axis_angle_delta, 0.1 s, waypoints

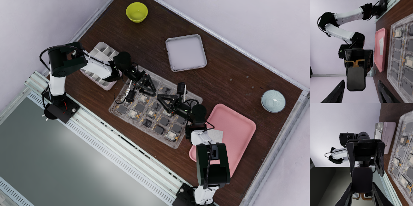R 254 -13 170, -10 99 0, 1 0 -100, 33. L 260 26 161, -14 -99 -1, 1 1 -100, 56. Camera -17 -179 1175, 23 16 -96, 58 -81 0

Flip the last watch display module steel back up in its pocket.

right position: 0.1 0.0 -0.4; rotation: -0.77 0.36 -0.52 0.4; gripper: 2.3
left position: 0.6 -0.5 0.7; rotation: -0.44 -0.13 0.89 1.5; gripper: 5.6
